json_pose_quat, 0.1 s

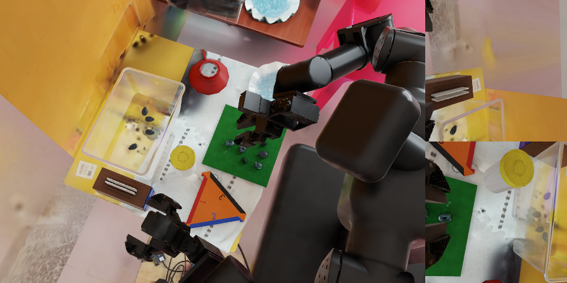R 309 -107 153, 53 10 -84, 16 -99 -2, 25. L 480 222 241, 80 -13 -59, -16 -99 1, 82. Camera 252 300 1317, 10 -29 -95, -95 -32 0
{"right": {"position": [0.309, -0.107, 0.153], "rotation": [0.033, -0.956, -0.073, -0.281], "gripper": 0.025}, "left": {"position": [0.480, 0.222, 0.241], "rotation": [0.042, 0.889, -0.067, 0.451], "gripper": 0.082}}

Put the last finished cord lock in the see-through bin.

{"right": {"position": [0.279, -0.109, 0.141], "rotation": [0.030, -0.958, -0.070, -0.277], "gripper": 0.026}}
